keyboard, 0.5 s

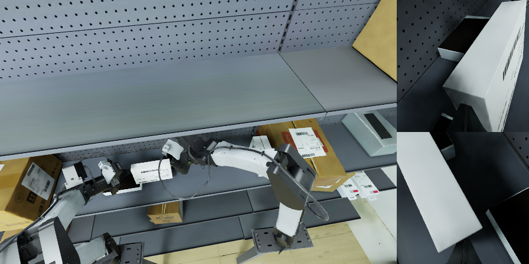R -123 684 379, -65 74 18, 29 2 96, 0. L -296 685 346, 69 37 63, 62 15 -77, 0. Camera 807, -2 78 62, 100 2 0

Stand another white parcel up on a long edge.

R> d56 f26 s6 i7 q9 l6 L> d51 f23 w5 i10 e8 j4
